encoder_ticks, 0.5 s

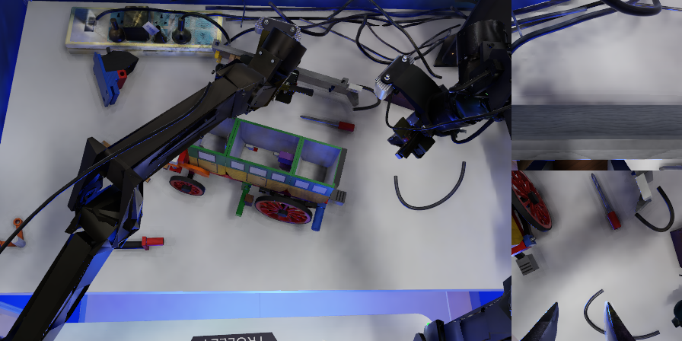R joints -4 94 84 -67 -18 -48, 344 -275 160, 19 29 -94, 73 -69 -6, 38. L joints -42 145 129 -36 -17 -16, 509 -79 62, 61 -17 -77, -31 -95 -4, 36. Camera -4 10 856, 38 -7 -92, -4 -100 6
2003,3114,3000,1284,1844,1499,38,1574,3700,3521,1641,1850,1862,36

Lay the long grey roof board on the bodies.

1934,3018,2712,1508,1608,1328,38,1537,3630,3473,1768,1759,2104,0
